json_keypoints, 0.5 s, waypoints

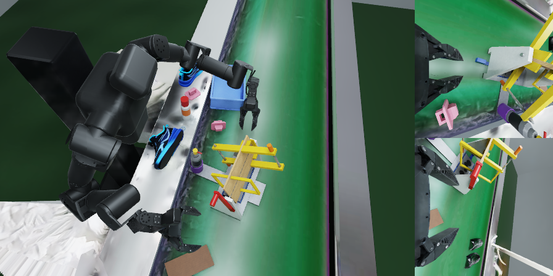R 379 -344 225, 80 20 -57, 26 -97 2, 108. L 468 257 73, 6 -50 -86, -100 -4 -5, 45. Camera 441 -513 1197, -13 50 -86, 97 24 -1
{"right": {"points": [283.1, -367.5, 293.6, 362.4, -281.7, 223.9, 395.1, -405.5, 226.5]}, "left": {"points": [460.6, 317.1, 176.0, 435.0, 255.6, 71.0, 500.4, 257.9, 74.1]}}

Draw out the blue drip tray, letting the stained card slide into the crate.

{"left": {"points": [515.5, 250.6, 153.0, 476.1, 203.1, 45.1, 540.4, 193.0, 45.7]}}
